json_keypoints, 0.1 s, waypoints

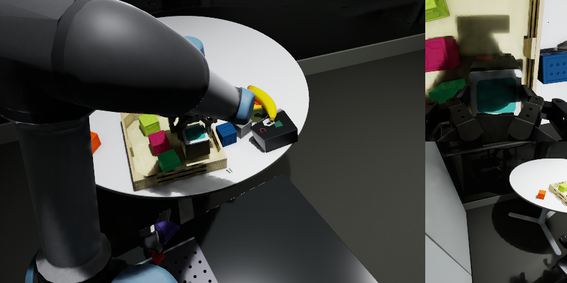R 435 -283 94, 0 0 -100, -17 -99 0, 69. Camera -202 -20 854, 58 -29 -76, -46 -89 -1
{"arm": {"points": [435.0, -283.0, 213.9, 442.4, -239.4, 93.9, 427.1, -326.8, 93.9]}}

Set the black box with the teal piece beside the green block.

{"arm": {"points": [435.7, -281.4, 210.0, 439.7, -257.3, 90.1, 431.2, -305.0, 90.0]}}
